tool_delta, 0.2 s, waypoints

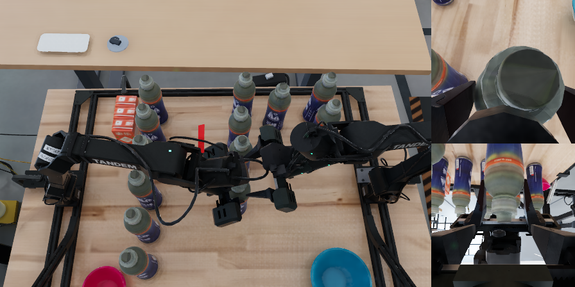R 64 724 255, -83 55 -10, 12 1 -99, 79. L 41 797 251, 57 81 10, 17 0 -99, 63. Camera 1018, -1 91 42, 100 1 0

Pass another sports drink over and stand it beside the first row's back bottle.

R501500496500502500501 L500499500501500500459
